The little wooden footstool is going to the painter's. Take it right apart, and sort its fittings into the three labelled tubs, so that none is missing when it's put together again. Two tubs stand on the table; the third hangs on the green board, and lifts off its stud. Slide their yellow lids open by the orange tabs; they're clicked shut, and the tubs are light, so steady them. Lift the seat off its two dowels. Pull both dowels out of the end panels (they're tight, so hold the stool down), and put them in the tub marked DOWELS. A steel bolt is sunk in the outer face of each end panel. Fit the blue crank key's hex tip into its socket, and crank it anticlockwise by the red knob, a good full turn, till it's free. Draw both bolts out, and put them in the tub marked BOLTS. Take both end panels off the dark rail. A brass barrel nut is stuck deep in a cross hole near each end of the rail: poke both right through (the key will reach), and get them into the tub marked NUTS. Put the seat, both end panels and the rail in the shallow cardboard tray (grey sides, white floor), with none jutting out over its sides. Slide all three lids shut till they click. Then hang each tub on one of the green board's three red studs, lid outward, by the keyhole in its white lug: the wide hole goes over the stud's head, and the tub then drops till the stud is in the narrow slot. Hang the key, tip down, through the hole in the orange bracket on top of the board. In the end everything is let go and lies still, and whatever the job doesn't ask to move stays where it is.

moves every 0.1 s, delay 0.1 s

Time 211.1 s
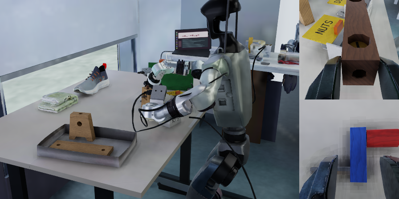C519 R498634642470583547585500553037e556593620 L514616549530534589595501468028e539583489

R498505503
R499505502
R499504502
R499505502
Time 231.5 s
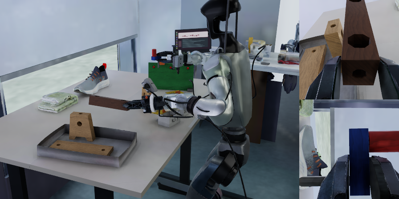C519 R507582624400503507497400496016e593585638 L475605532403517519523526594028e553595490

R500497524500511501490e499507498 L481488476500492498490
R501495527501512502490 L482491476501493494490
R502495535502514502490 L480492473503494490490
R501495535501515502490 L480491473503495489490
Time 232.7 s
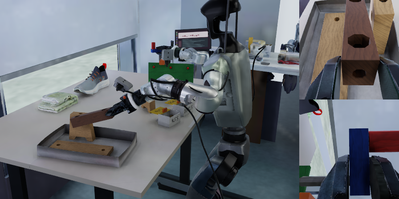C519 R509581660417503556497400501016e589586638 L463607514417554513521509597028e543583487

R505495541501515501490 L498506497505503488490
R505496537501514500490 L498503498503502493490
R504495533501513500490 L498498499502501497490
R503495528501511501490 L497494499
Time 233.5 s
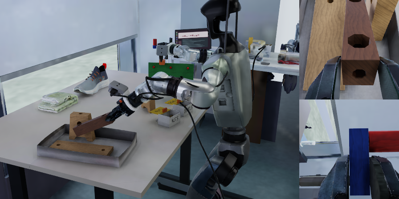C519 R512581682437504577498400504016e582585638 L462611512425564518525502597028e540580487

R500500501503501501490 L498496500
R500500500 L499498500
R500500500
R500501500
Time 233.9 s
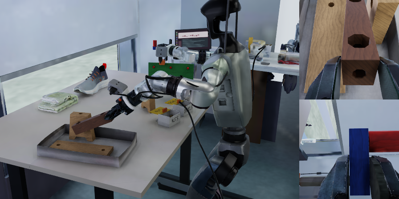C519 R512583683438504578498400504016e581587637 L462610512424563518525502597028e540580487

R500502499
hold
R499495499
R499493500
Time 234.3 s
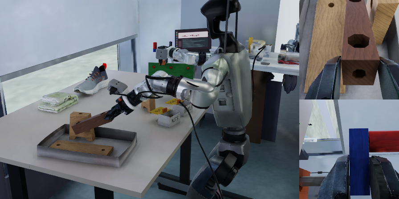C519 R512585683438504579498400504016e581588637 L462610512424563518525502597028e540580487

R499494500
R499493499
R499493499
R499494499
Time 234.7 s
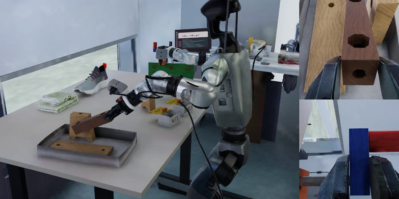C519 R512585683439504579498400503016e581588637 L462610512424563518525502597028e540580487

R499495499
R500496499
R500498500
hold
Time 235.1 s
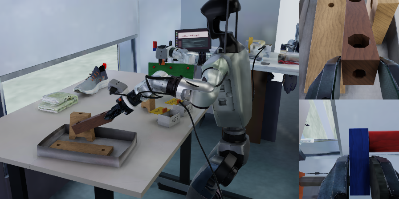C519 R512584682438502578499400502016e581588637 L462610512424563518525502597028e540580487

hold
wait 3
R502501500 L501508501
R503502501 L501517502
R503504501500499501490 L501524503500501501490
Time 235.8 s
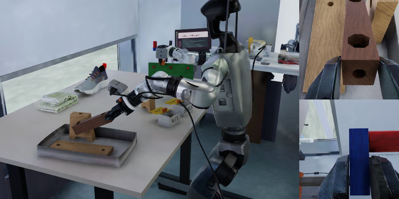C519 R512583683438502579499400501016e581588637 L462611513425563519525501597028e540581488

R503505500 L501525503
R502506499 L500519502
R500506498 L500514502
R498506499 L503515500
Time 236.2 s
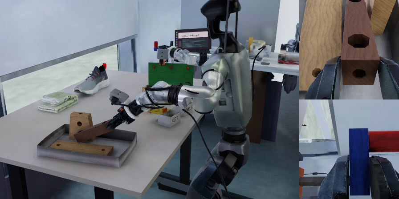C519 R513584683438500578500400500016e583588637 L463619514425563519526501597028e541584488

R497507500 L506519498
R499508502 L508520497
R500506502 L511525497
R502506500 L512529497498501497490
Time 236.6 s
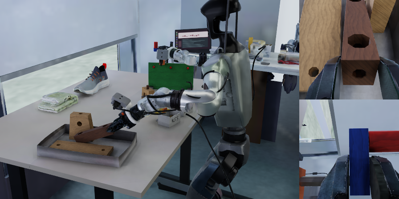C519 R513584683438500578500400500016e582589636 L463622514422559520525501597028e543587488

R504506500 L512530497498501496490
R503506499 L511525497498501495490
R501506497 L510523497499501495490
R500507497 L510522498499500495490
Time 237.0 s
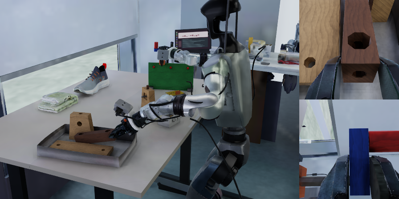C519 R513585683437499578500400499016e583589636 L465627513422559520526501597028e545590489

R500507497 L509522498499500495490
R498508497 L509520498498500495490
R496508497 L508519498498501495490
R496509499 L508516498499500496490
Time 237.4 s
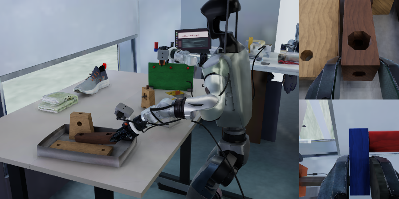C519 R513585683438500578501400500016e583589636 L466630513422559520526501596028e546591489

R498508501 L508514499499500496490
R500509501 L507512499499500496490
R501510500 L507512499499500495490
R501510500 L507512499499500495490
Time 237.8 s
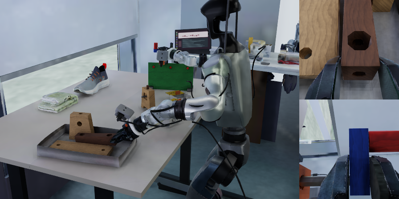C519 R512586683437499578501400499016e583589636 L466631513422559521526501596028e546592489

R501510500 L507512499499500495490
R501510500 L507510499499500496490
R501510500 L506508499499500497490
R501510500 L504505500
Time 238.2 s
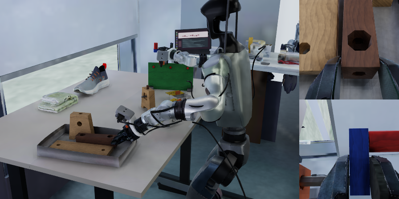C519 R512586683437498578501400499016e583590636 L466633513423560520526501597028e546592489

R501510500498501498490 L502503500
R500509500
R500508500
hold
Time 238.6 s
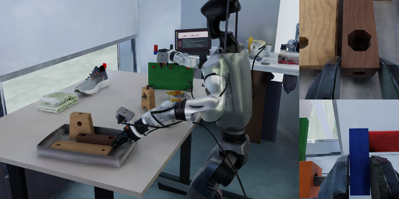C519 R513589683438502578499400501016e583590636 L467634513424562520526501596028e546592489

R501497500
R501497500
R500497500
R500497501
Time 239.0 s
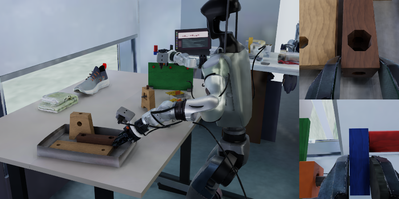C519 R513589682438501578499400501016e583590636 L467634513424562520526501596028e546592489

R501498501
R501498501
R500498501
R500498501
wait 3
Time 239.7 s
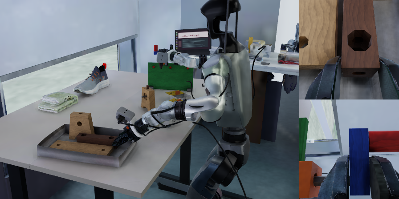C519 R513588683438501578500400501016e583590636 L467634513424562520526501596028e546592489

R500504500
R500509500
R500513500
R500517500
R500514500498500499514 L500500500500500500514
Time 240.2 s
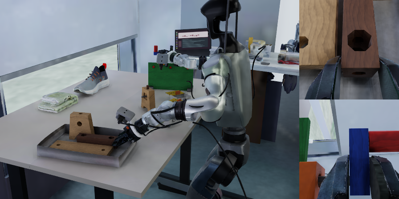C519 R513590683438499578501400500016e583591635 L467634513424562520526501596028e546592489

R500509500498500499510 L500500500500500500511
R500506499498499499507 L499499500500500501508
R500507499 L497496500
R500507499 L497496500
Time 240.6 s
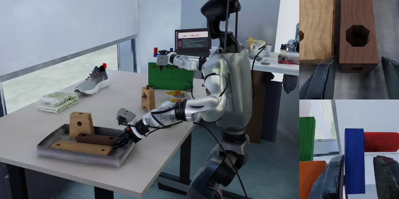C519 R513591683438499578501400499025e583592635 L468635513425563520527501596037e546592489

R500507499 L498497500
R503507496 L498491500
R505506493 L498486500
R507505491 L500480500
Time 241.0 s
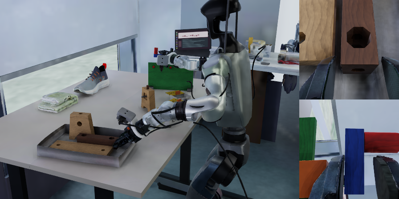C519 R513591682437499578501400500025e583592635 L468634512425563520527502596037e547592489

R507504491 L501476501
R513503482 L502473502
R520503475 L501472502
R518499475495496499500 L503472505502504501500
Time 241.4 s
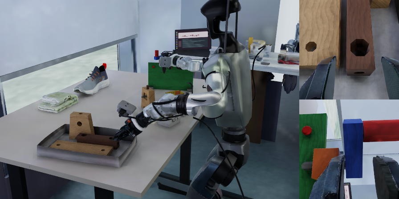C519 R517594678438503578499400503025e587593635 L469627512424563519527503596037e547588487

R511493477489491500500 L505472508503508501500
R505493481485489500500 L509477521503512502500
R501497481484489500500 L513481532503514503500
R498497484488491500500 L512487530503511502500
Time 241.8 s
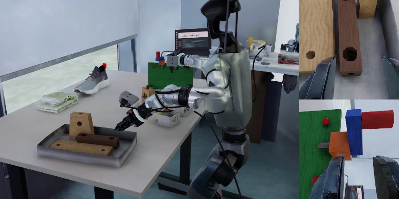C519 R523595671433515572495401516025e595591635 L471619515426561527535502594037e549583486

R498498485489492500500 L513493531502510501500
R498499485489492499500 L514496535502509501500
R498500484488492499500 L516498541502510501500
R496500484488492499500 L517500542502511501506
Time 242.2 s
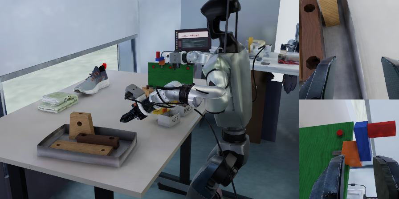C519 R523595666427527563491405530025e598589636 L476616527428559537547501588037e549584486

R495501483488492499500 L518502541502511501506
R496501483488492499500 L518503541502510501500
R495501482488492499500 L518503541502510500500
R494502482488492499500 L518504541501510500500
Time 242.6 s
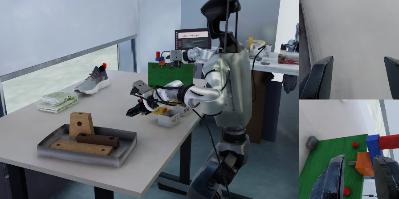C519 R522596661423538551486411544025e598588636 L481616542432556547557500582043e545586487

R493502481488492499500 L519506540501510500500
R492502480488491499500 L520507539501510500505
R492503480488491499500 L520507539500510500505
R492503480488492499500 L519507539500510500500
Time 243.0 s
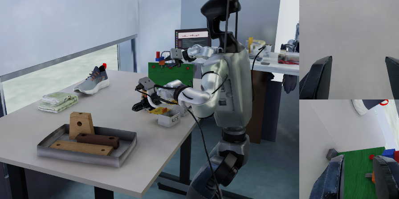C519 R520598654420546538479419555025e597588636 L486616557437553557567500575046e539590491

R492503481488492499500 L520508539499510499500
R491504481487492498500 L521509538499510499500
R491505481487492498500 L521508538499511500500
R491504480487492499505 L521507537499511501500
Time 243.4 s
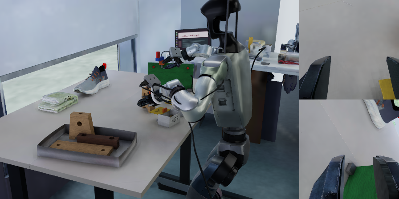C519 R517599648418553523472429564025e595589636 L492617571444552564575499566047e533596498

R491506479487492498505 L520506537499511501500
R491505479487492498500 L519505537499511501500
R491505479487492498500 L519505538499512501500
R491507479487492498500 L519504538499512502500
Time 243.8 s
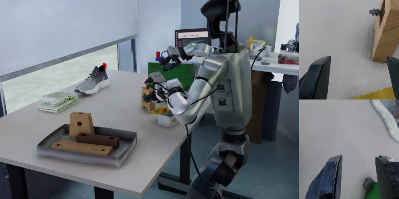C519 R514600641418557508465439571029e592590636 L499617585452550572583500556047e528602508

R491506479487492498500 L518504538499512502500
R489506475485490498500 L512503524499508501500
R488506471483489497500 L507503510499504501500
R488507469482488497500 L504502503
